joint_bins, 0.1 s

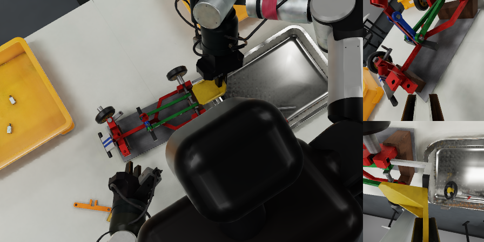R joints -83 -58 78 -77 -112 81 -54, 301 -188 158, -49 20 -85, -8 -98 -18, 5. L joints -8 56 -58 -117 -60 32 39, 234 124 84, 72 -45 -53, -70 -47 -54, 16. Camera 89 63 1285, 15 -9 -98, -53 -85 0

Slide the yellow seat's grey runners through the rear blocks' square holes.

128 129 128 128 128 128 128 0 128 128 128 128 128 128 128 81
